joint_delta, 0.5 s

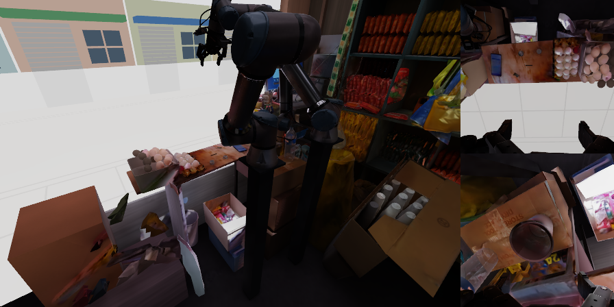R joints 116 -47 145 -191 -117 51, 307 -81 65, 25 -40 -88, 47 85 -25, 87. L joints 72 -125 113 -102 -82 -14, 375 299 604, 44 1 -90, 2 100 2, 88. Camera -638 843 717, 73 -48 -48, -55 -83 0

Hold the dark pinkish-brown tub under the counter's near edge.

R585679474320427682500
